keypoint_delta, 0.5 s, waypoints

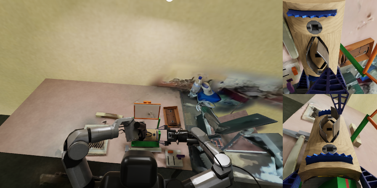R 142 934 475, -96 24 13, 2 -42 91, 84. L 57 868 468, 31 86 41, 0 -43 90, 1. Camera 1077, 2 71 70, 100 -3 0

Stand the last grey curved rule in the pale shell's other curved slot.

R500500500500490522500510478 L501510505503504490502499498
